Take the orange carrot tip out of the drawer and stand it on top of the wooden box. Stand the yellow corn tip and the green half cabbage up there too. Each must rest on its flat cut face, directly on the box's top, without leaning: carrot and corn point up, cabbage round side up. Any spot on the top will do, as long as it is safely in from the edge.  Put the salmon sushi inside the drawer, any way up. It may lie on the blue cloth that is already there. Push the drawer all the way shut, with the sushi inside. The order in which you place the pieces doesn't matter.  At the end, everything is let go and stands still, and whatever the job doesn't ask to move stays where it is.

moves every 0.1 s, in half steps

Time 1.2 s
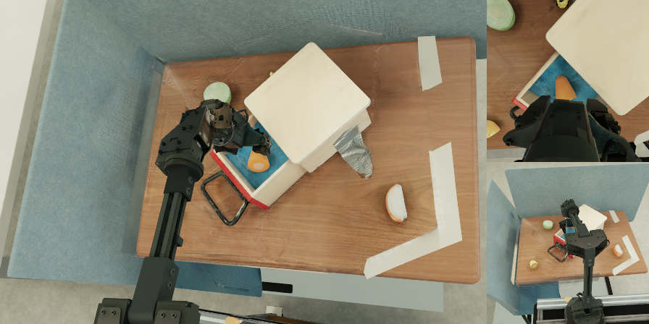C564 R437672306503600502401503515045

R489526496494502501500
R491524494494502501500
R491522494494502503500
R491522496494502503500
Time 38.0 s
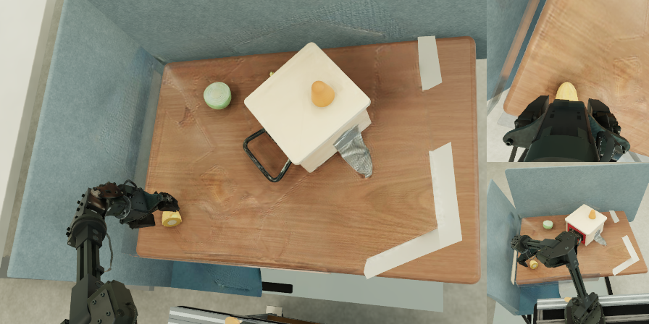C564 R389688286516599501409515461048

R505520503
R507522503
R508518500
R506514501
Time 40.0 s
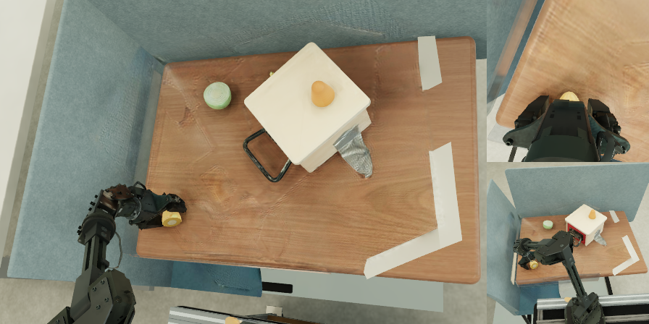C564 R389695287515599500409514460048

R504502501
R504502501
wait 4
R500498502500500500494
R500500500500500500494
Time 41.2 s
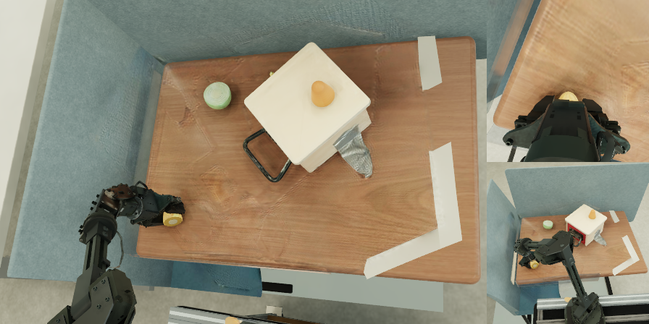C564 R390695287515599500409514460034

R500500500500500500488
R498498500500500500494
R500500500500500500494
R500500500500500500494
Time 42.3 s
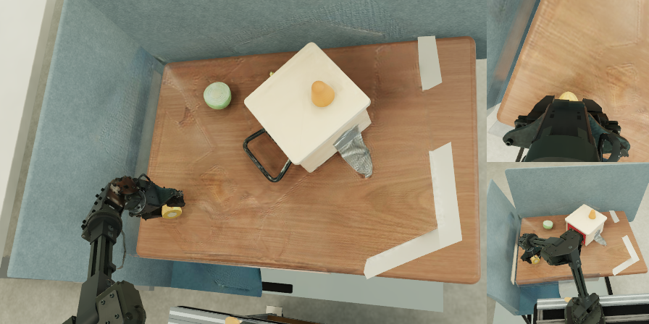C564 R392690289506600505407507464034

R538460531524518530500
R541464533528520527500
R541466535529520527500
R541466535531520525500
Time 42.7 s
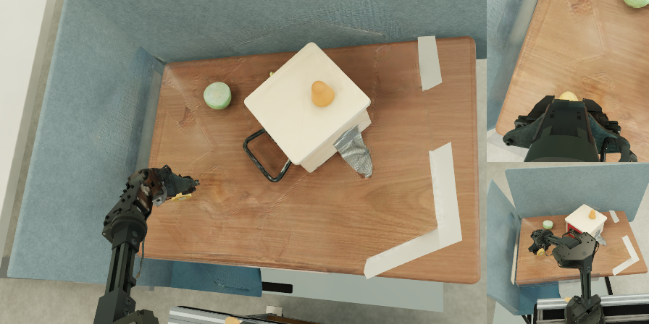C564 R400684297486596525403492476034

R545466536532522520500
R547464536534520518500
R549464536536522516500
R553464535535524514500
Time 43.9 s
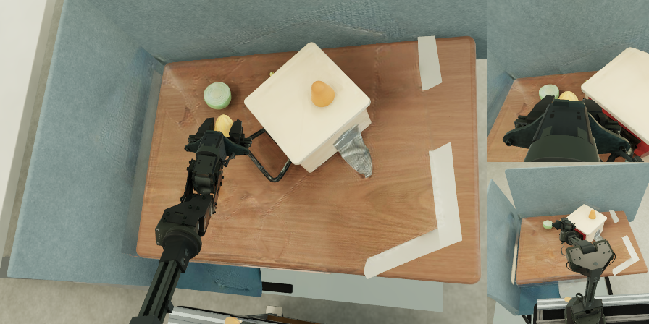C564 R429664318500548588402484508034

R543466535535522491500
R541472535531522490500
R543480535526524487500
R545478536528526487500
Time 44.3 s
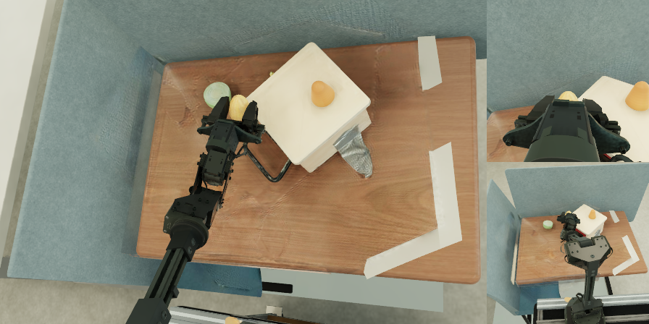C564 R438659323518528594403489522034

R547486534526528485500
R551494533524530485500
R547506532519530484500
R542516527514526485500
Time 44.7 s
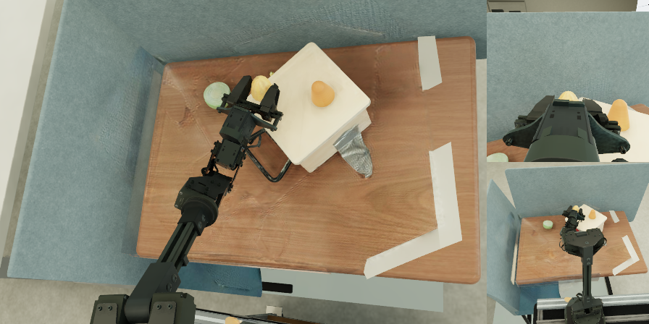C564 R448658329539509592408495540034

R530516521508520490500
R521518512505512493500
R512518508506508497500
R509520506504506497500
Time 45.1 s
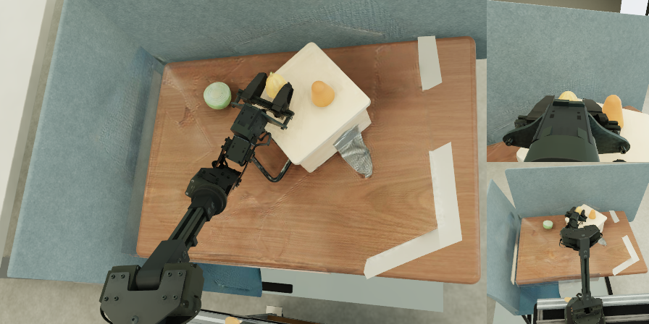C564 R451662331547504588412499547034

R505516507504504497500
R505512507504504499500
R505510505504504499500
R507510505504504499500
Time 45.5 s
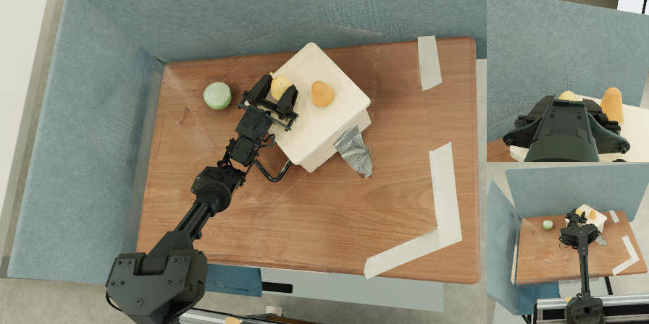C564 R452665331549503587413501549034

R505508507504504501500
R505504507
R503498504
R502496502
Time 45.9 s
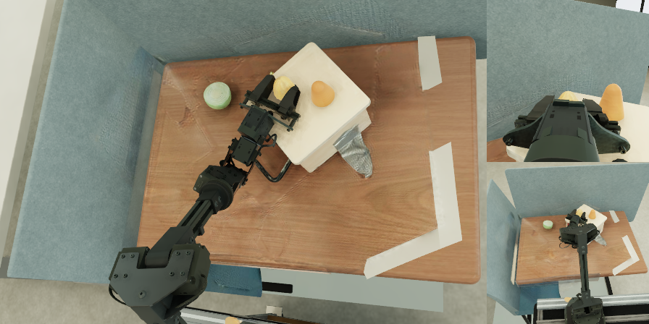C564 R453666331550502587413500550034

R503496504
R503498504
R501498504
R501496504
R501496504
R501496504
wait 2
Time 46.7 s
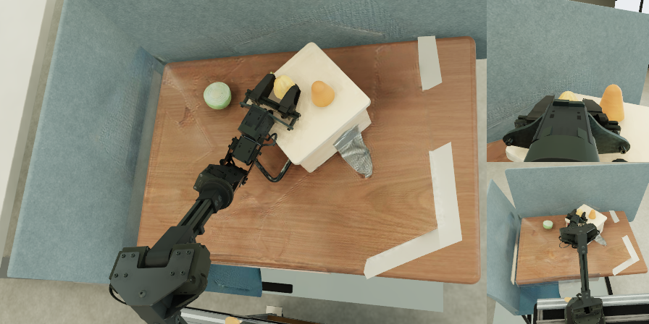C564 R453666332551501586414500551034

hold
hold
R500498500500500500515
R500500500500500500515
R500500500500500500510
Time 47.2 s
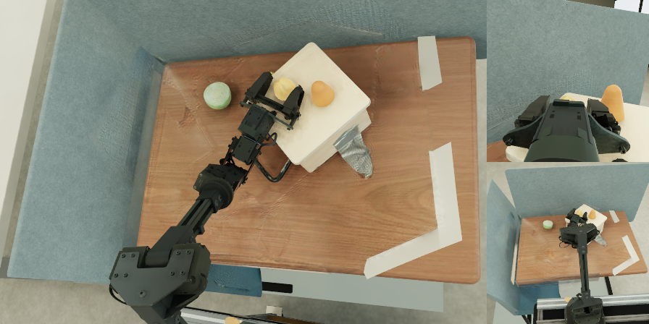C564 R453666332551501586414499551047

hold
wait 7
R486482480
R472464460
R450462471505492503500
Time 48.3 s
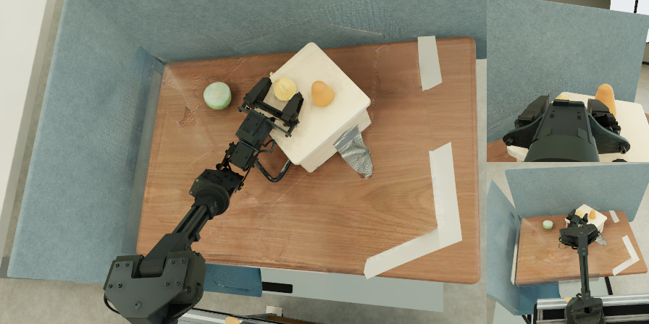C564 R453665329553503585415498553048

R426458494512484508500
R427472503510482508500
R423482504506482509500
R420490507506482511500
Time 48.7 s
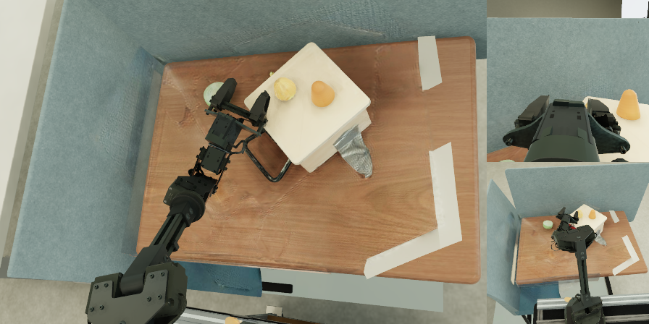C564 R441659329545500589411491545048

R420492509506482511500
R424512508500482510500
R428530509494484509500
R434534508494486509500
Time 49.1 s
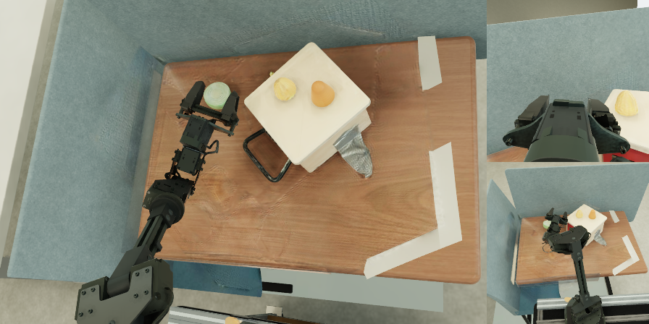C564 R426660330535501594408483534048

R442552507491488506500
R449564508488488502500
R452566507486490503500
R460566505486492501500
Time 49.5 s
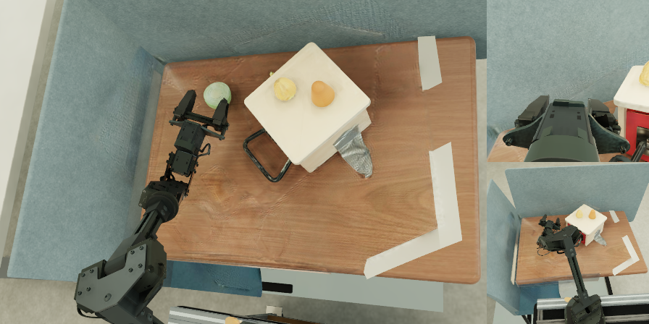C564 R419670332530507595406482530048

R466560504488492500500
R472554501490494500500
R478544502492496500500
R484526499
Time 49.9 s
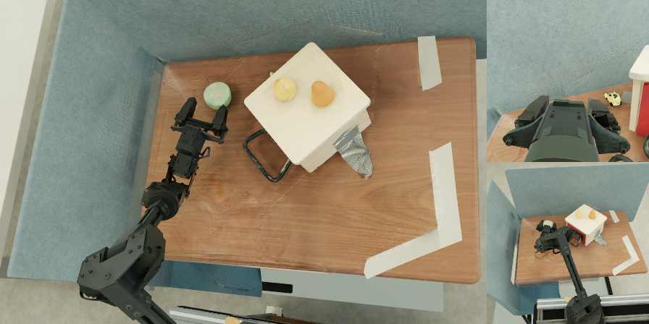C564 R414680333527513595406484529048

R490522502
R493524505
R491524506498498498500
R493522503496498499500
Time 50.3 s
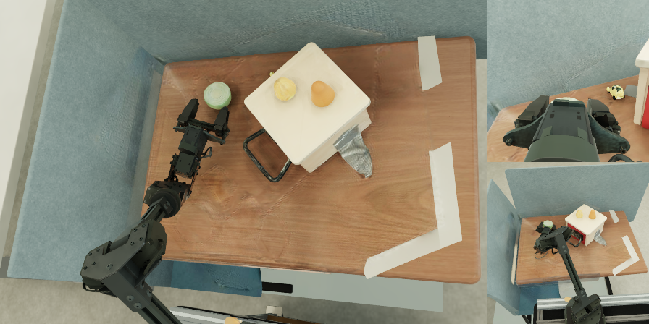C564 R413683334527515595406484529048

R493518503
R495518505
R493518505
R494516503498496500500
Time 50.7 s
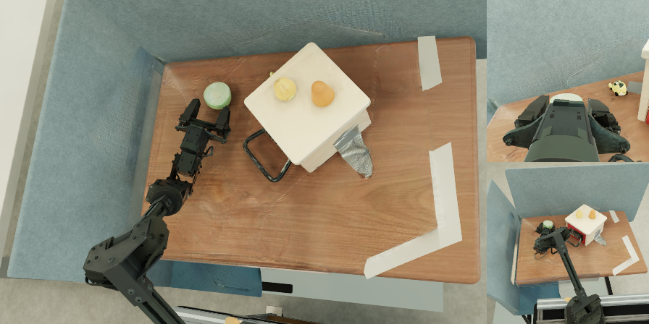C564 R413686336526515595406484529048

R496510501
R496504499
R494504499
R496502499
R496502499
R496504499
R496504499
R496502499
R496502499
R496504499
R496504499
R496504499
R496502499
R497510507
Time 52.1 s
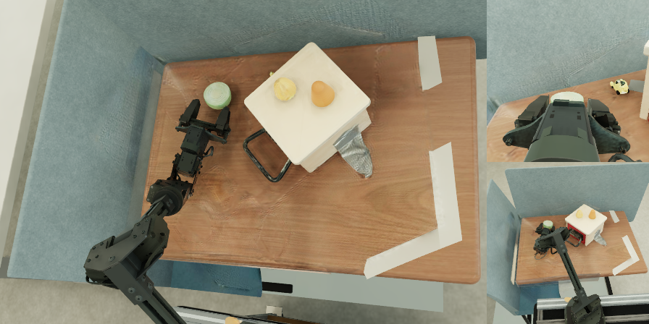C564 R412686336526515595406483528048

R501516514
R503518514
R504518511
R504514511
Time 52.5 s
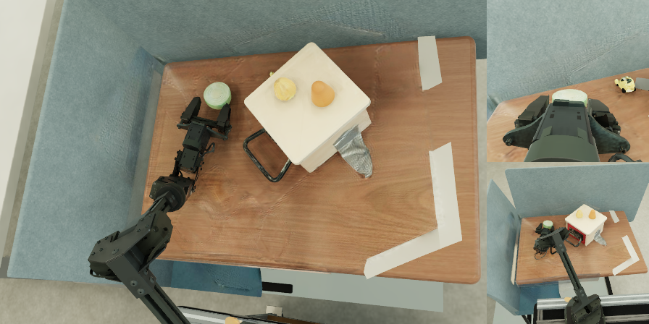C564 R412689338524515596405483527048

R504514511
R504514509
R503512507
R503510506
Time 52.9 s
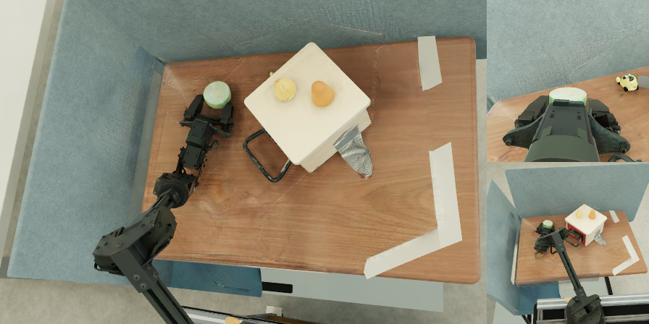C564 R412691340525515596405483527048

R502506502
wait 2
R500504500
hold
R500502500498500498495
R500502500498500498495
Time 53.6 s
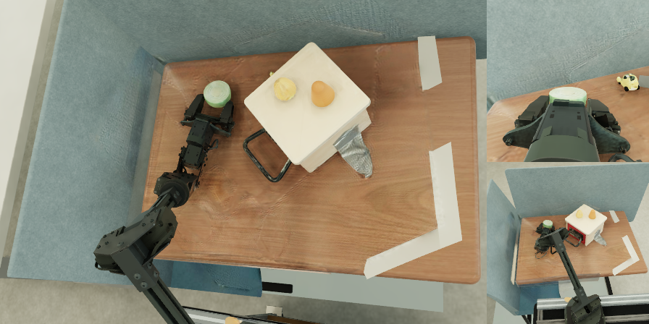C564 R412691340524516596405483527047

R500502500500500500494
R500502500500500500507
hold
hold
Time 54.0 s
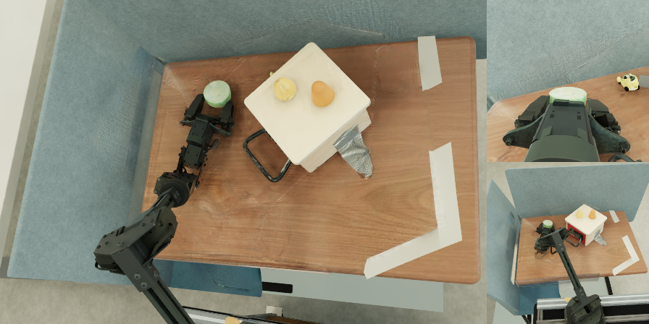C564 R412691340524516596405483527047

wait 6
R506468497504502509500
R509436496508504519500
R513422495514506530500
R519412494521508537500
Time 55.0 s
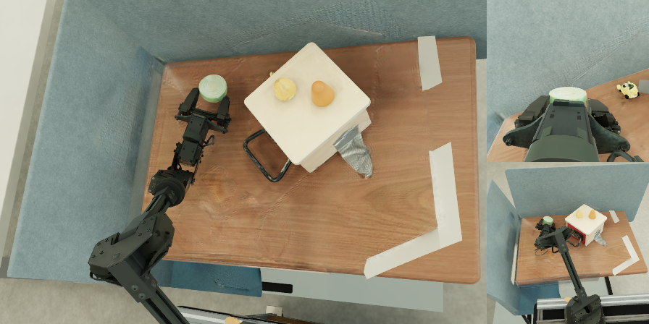C564 R413683340524514596409469527047

R521424490519508537500
R522434488517508536500
R522440486517508537500
R522442486519506537500
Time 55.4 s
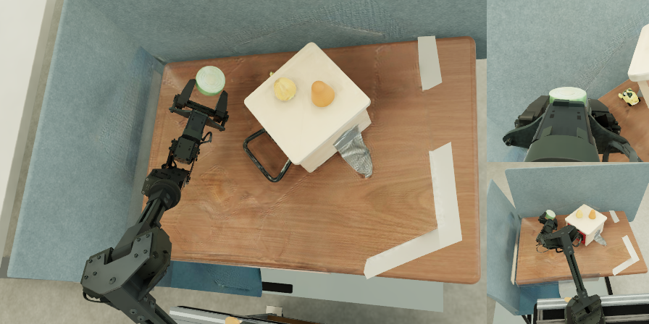C564 R417672338525509596422443526047

R522448486519506535500
R524450485519506535500
R523454483517506537500
R523458483517506537500
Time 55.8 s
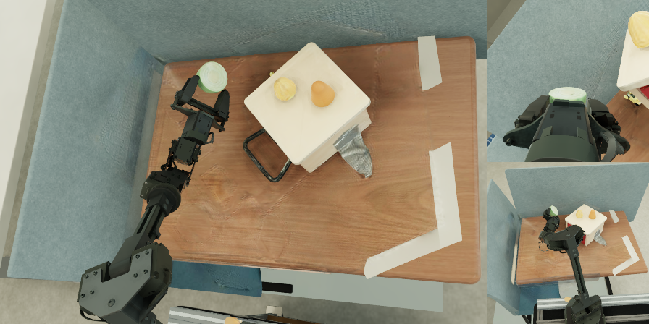C564 R421665336526505596440422520047

R523460483517506536500
R523464483517506536500
R523464483517506537500
R523468483517506536500
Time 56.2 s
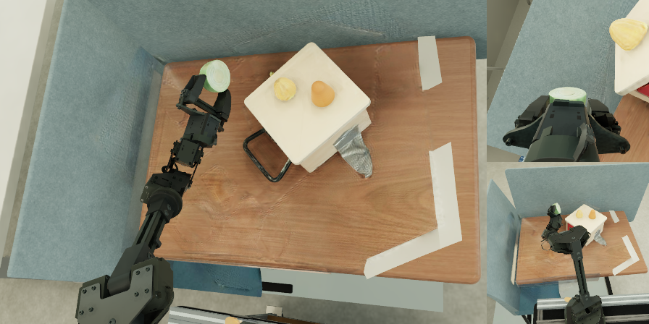C564 R425660333529502596463408512047

R525472483517506536500
R525474481517508537500
R525474481517508536500
R523474481517506536500
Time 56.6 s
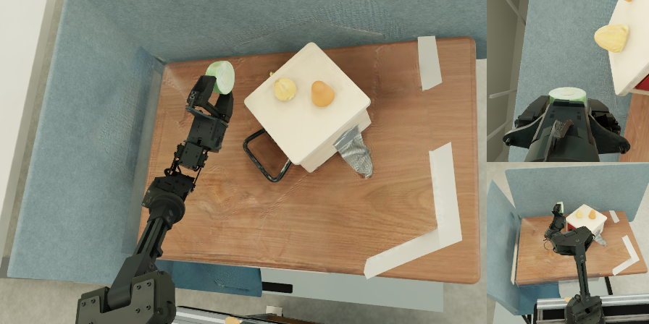C564 R428657331532499595485401504047

R523478483517506537500
R523478483517506536500
R523482481515506536500
R525482481517508537500
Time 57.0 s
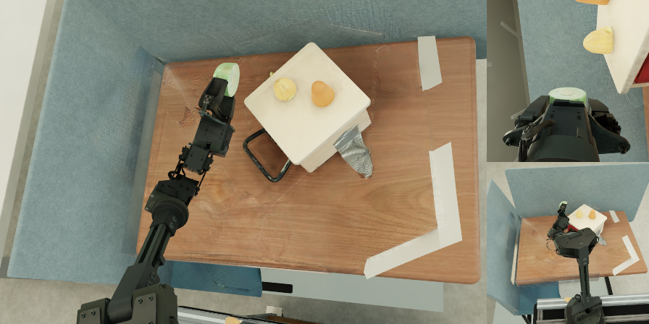C564 R433655328536498593515402492047

R525482481517508537500
R525484481517508536500
R525486481517508536500
R525488481517508536500
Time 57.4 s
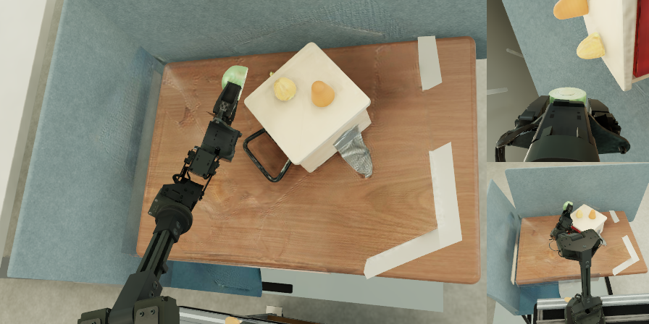C564 R437653326540497591539410480047

R525490481517508536500
R525492481517508536500
R525492481517508536500
R525492479517508536500
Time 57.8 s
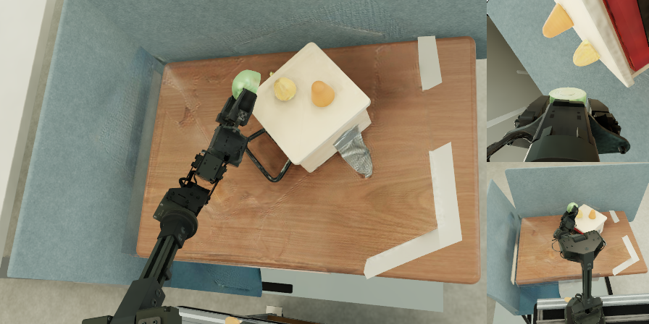C564 R441653323545498589560426468047

R525494479517510536500
R525498481517510536500
R525502481517510536500
R525502479517510536500
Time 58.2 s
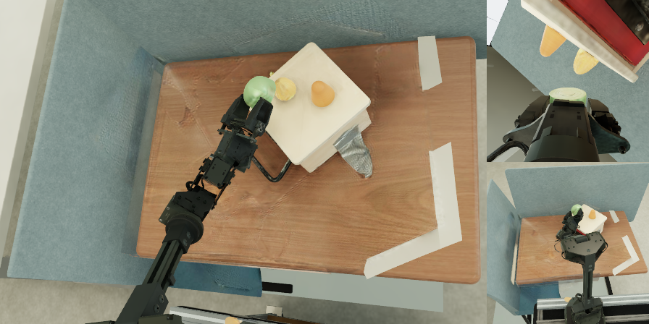C564 R445654321551501586574448457047

R525504479517510536500
R525508479516510534500
R527510479516512534500
R525514479515512534500
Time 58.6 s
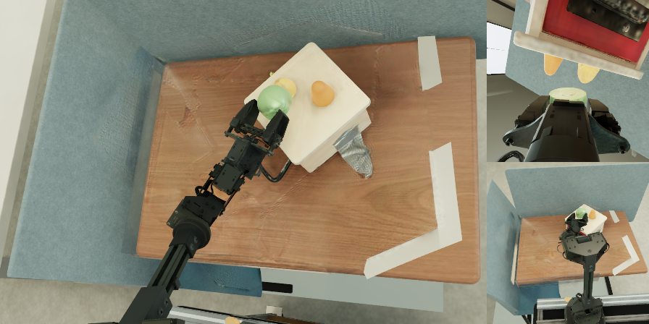C564 R450657318556505583581474447047

R524522477515512534500
R523526479514512532500
R515520485508508519500
R508518490504504509500
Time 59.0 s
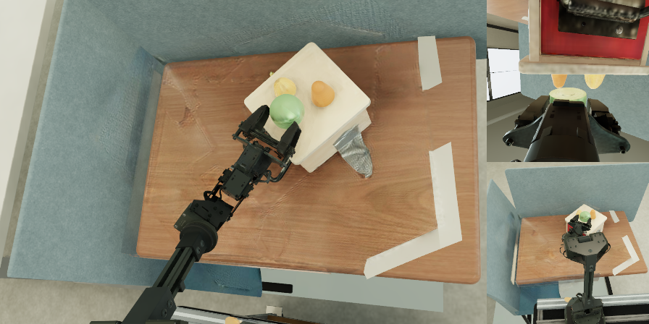C564 R453660315560508580580494441047

R506522491503502506500
R504524491501502504500
R505520493501502504500
R505516493501502504500
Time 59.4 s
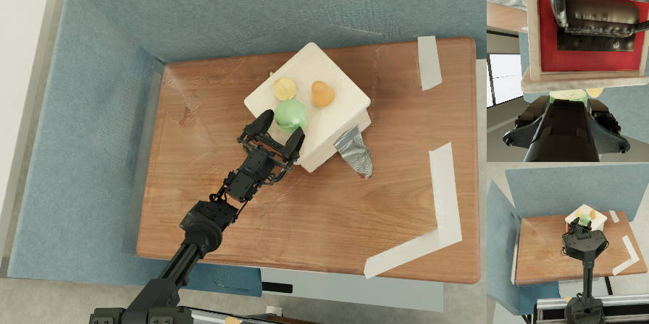C564 R454664315560510579580499440047

R504516491501504504500
R505516493503502504500
R505514493
R503510493
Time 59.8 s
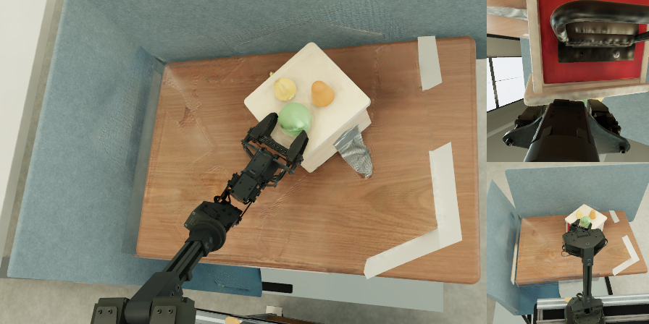C564 R455667314560510579579502439047

R501504494
R501500494
R501498496
R499500496
R499500496
R501498496
R501498496
R499498496
R501498496
R501498496
R499500496
R499498496
R501498496502502500514
R501498496
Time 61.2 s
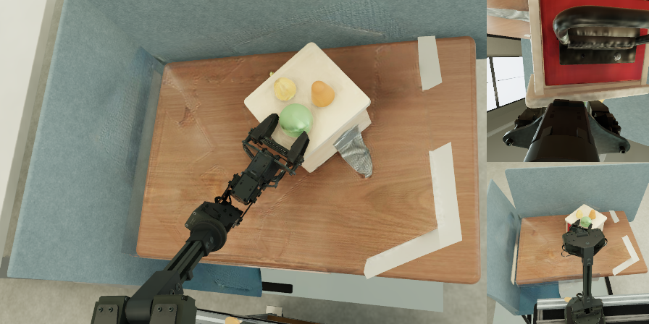C564 R455667314561510579579501439048

R501500496
R499500496
R499500496
R499498496
R501498496
R499498496
R499498496
hold
R499498496
R499498496
hold
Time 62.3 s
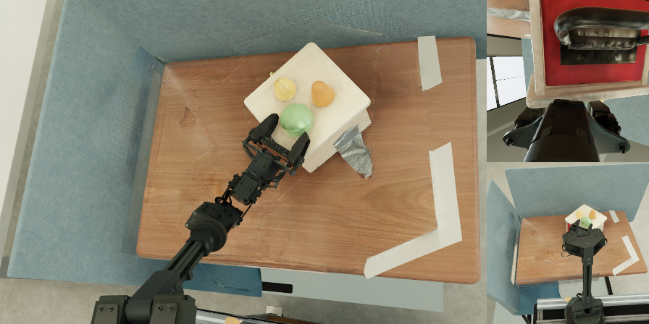C564 R455667314561510579579501439049

hold
hold
hold
hold
R492500489
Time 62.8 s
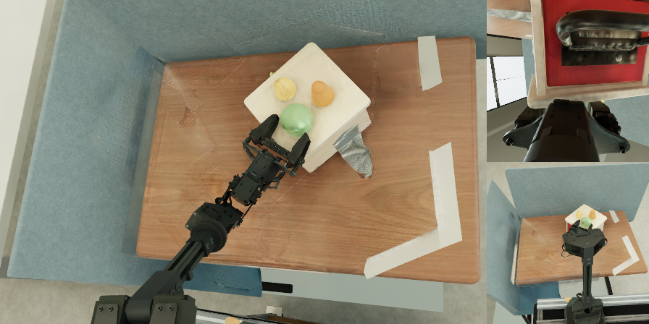C564 R455668313561510578579501438049

R484502479
R481492463
R481480451502498502500
R492474445502496502500
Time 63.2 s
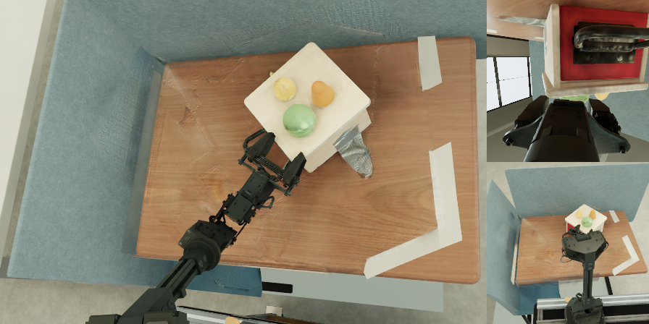C564 R453667305562511578578500438049

R503474451
R508478458
R508484468500500500500
R507490472
